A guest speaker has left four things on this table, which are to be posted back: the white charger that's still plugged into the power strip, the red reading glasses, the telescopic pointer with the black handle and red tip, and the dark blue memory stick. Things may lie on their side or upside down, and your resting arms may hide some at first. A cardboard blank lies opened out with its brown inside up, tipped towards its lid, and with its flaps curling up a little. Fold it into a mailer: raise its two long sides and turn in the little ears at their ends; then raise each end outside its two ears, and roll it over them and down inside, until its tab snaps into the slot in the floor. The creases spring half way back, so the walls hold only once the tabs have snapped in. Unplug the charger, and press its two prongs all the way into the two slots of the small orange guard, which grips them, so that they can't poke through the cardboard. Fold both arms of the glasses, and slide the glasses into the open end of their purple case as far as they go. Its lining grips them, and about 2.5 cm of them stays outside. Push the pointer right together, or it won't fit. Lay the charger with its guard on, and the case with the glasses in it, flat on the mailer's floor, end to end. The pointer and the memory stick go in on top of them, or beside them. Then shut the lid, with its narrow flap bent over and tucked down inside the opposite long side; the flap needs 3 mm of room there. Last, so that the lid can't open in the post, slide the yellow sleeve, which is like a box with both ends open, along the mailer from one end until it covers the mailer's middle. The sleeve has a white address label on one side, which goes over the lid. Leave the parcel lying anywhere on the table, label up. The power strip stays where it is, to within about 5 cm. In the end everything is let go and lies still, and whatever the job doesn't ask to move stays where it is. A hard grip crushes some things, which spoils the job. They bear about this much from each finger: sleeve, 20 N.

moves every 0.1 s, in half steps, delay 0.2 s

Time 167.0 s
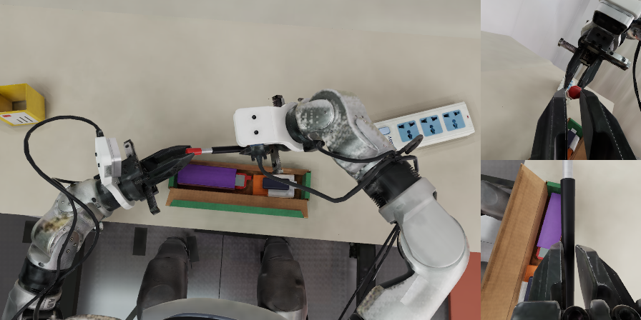C579 R501681289435576492484498599009e555639254 L485671286589488544535456417010e427683224

L522510501
L522510499
L518506500
L514504498
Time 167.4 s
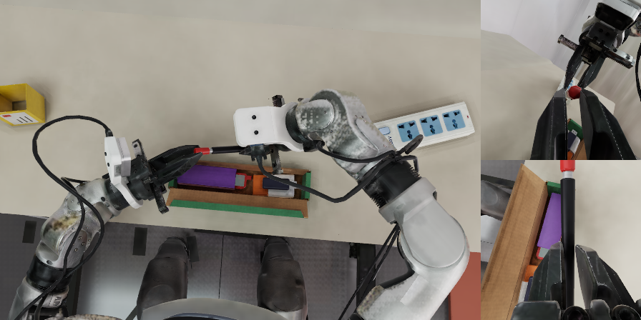C579 R501681289435576492484498599009e555639254 L487672287589488544535456417010e428685225

L512504496
L512504496
L512504496
L512504496
L510504497
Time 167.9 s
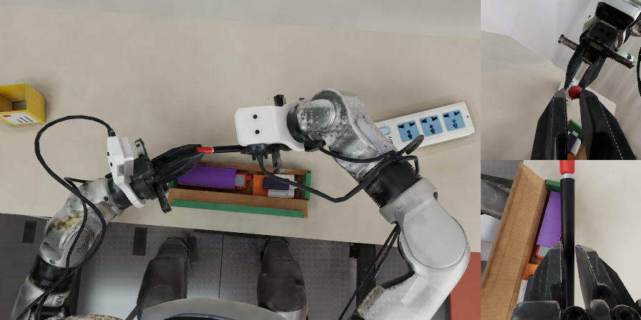C579 R502682289436576492485498599009e555639254 L488672287589488544535456417009e429685226

L510502497
R496498499 L508502497
R496498499 L507502495
R496498499 L509502495
L509502495
L508502497
L508502497
L506502497
L506502497
L505502495
L505502495
L505502495
L505502495
L505502495
L507502495
L507502495498504500517
L506502497500504500517
L504500497500502500512
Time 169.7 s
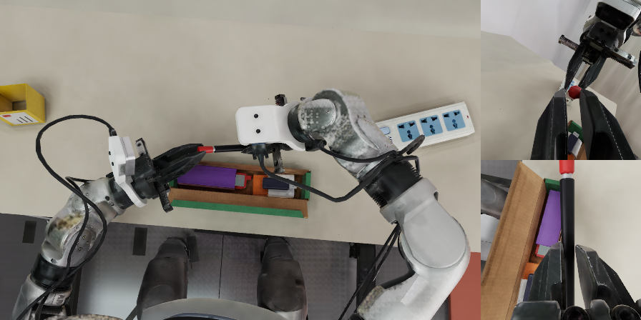C579 R502682289436576492485498599009e555639254 L489672287589488544535457417011e429685226

R513504506 L495492505
R513504506 L495496505
R509504505 L497496504
R506504503 L496498503
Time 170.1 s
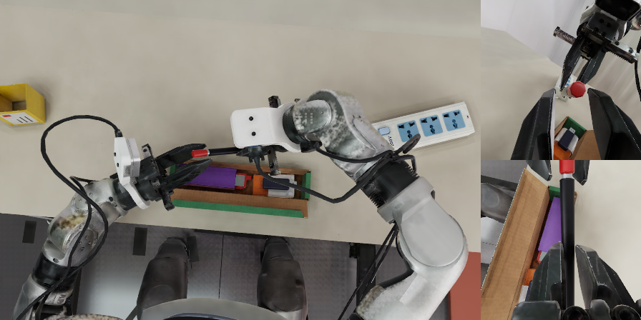C579 R500681288434575491483497598009e554639254 L490673286590489542533456417025e429685226

R504502501 L470502488
L444506475
L439504470
R495516493492504487492 L447498481506504513500
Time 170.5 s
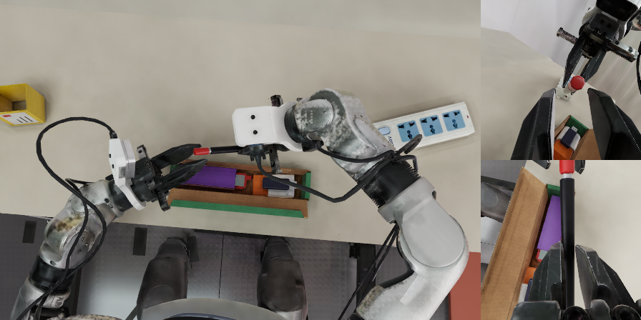C579 R501681289435575491484497599009e554639254 L487674285590490543535456417025e428684224

R488530483484510474492 L450502491506506529500
R483540478479514464492 L449508495505508540500
R483544476475516463492 L449510497504506542500
R483544476475516463492 L447510499504506544500
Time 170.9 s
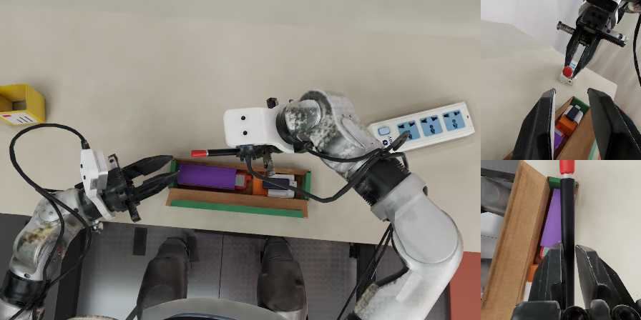C579 R500684288442581490487503599009e551638256 L478675282592499540537463415025e422678219

R485542478477518465492 L445512499504506544500
R487540480477520465492 L443512500506504544500
R489540479477520463492 L444512501506504544500
R494526489485514476492 L446508501506504542500
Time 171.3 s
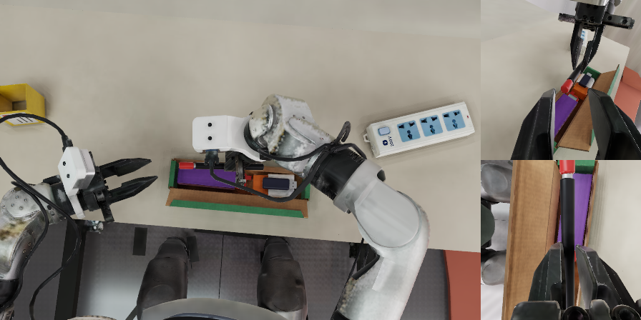C579 R496691284458589483495517598009e543637259 L471676280591519536540474412025e417669220

R504510497492508489492 L452506502505502538500
R506502501 L458506504504502530500
L471502506503500520500
L474502505502498516500
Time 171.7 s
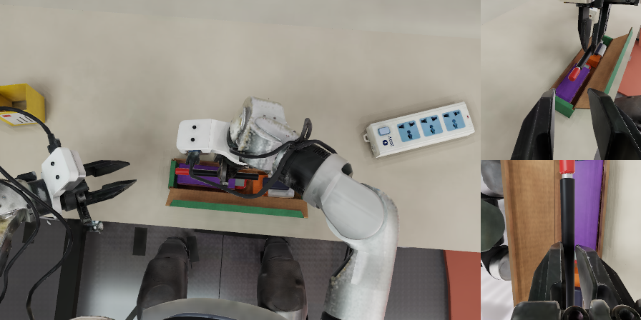C579 R494696281470593477506526596009e534638261 L462679279585542533541487410025e415661219

L474502503502498516500
L472504504502500518500
L474502503502500518500
L473502506502500518500
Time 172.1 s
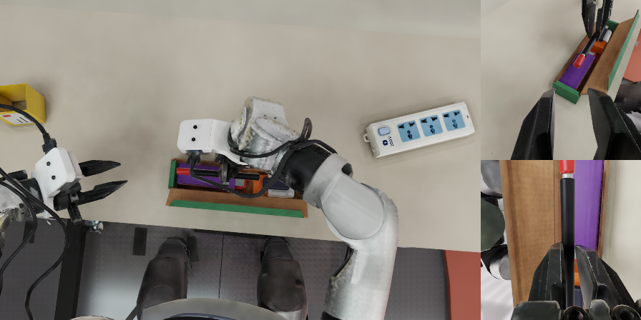C579 R494696281471593476506527596009e534638261 L459679279581549532540492409025e414659219

L474502505502498516500
L480502505501498510500
L486500504
L489498506
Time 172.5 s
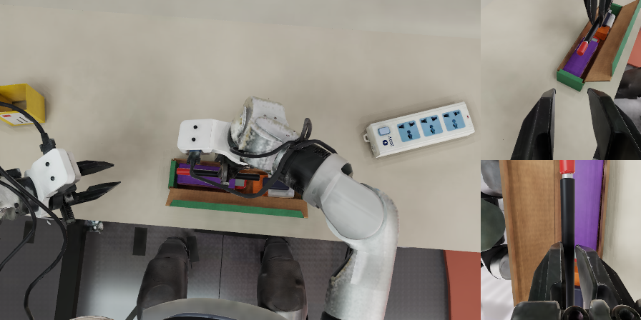C579 R494696281471593476507527596009e534638261 L456680279577556531539496408025e414657220

L491498505
L491498505
L491500505
L491500505
